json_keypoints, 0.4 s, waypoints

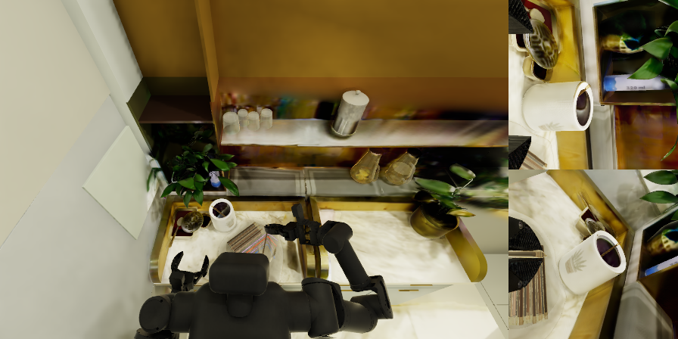R 378 -105 225, 34 79 -51, 68 -58 -44, 6. L 273 232 196, 96 -14 -24, -15 -99 -3, 105. Camera -99 -36 1255, 63 -1 -77, -1 -100 0
{"right": {"points": [336.7, -199.8, 285.8, 368.9, -97.4, 230.4, 386.9, -112.8, 218.8]}, "left": {"points": [157.6, 249.1, 224.8, 263.5, 170.6, 194.3, 282.3, 294.3, 198.1]}}

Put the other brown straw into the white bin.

{"right": {"points": [370.4, -234.2, 339.2, 380.4, -118.6, 307.2, 397.1, -124.3, 298.0]}}
